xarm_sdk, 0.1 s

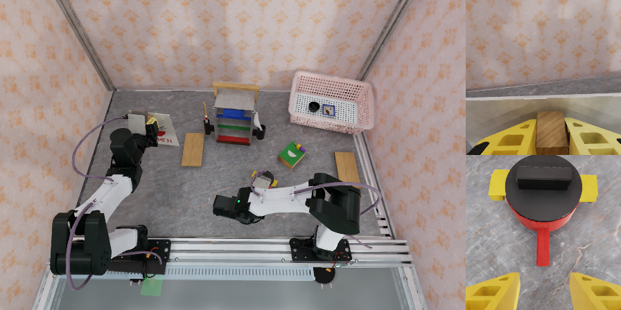R 171 -93 60, 58 -26 -77, -40 -92 1, 37. L 386 281 230, 98 -13 -15, -13 -99 0, 18. Camera -165 -1 939, 50 -1 -86, 0 -100 1
right.set_servo_cartesian([171.0, -92.6, 60.0, 179.5, -39.8, -23.4])
right.set_gripper_position(337)
left.set_servo_cartesian([385.5, 281.0, 229.6, 179.7, -81.2, -7.2])
left.set_gripper_position(164)

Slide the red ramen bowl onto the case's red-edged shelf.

right.set_servo_cartesian([175.5, -90.4, 56.1, 180.7, -40.0, -24.1])
right.set_gripper_position(327)
left.set_servo_cartesian([385.5, 280.9, 229.8, 179.8, -81.2, -7.3])
left.set_gripper_position(0)
